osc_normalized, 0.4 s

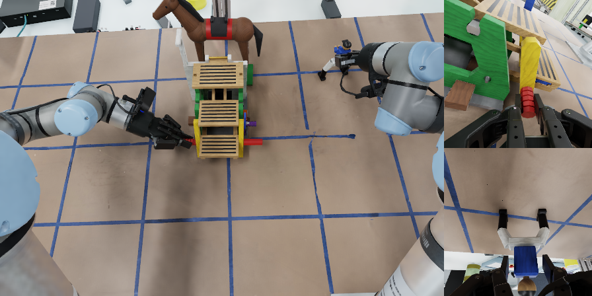R 758 -365 109, 69 16 -71, -23 97 0, 49. L 524 110 57, -25 -86 -45, -90 3 44, 20. Camera 175 -20 791, 40 4 -91, -2 -100 -5

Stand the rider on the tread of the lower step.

[0.016, 0.006, -0.023, 0.000, 0.000, 0.000, -0.12, 0.000, 0.000, 0.000, 0.000, 0.000, 0.000, 1.00]
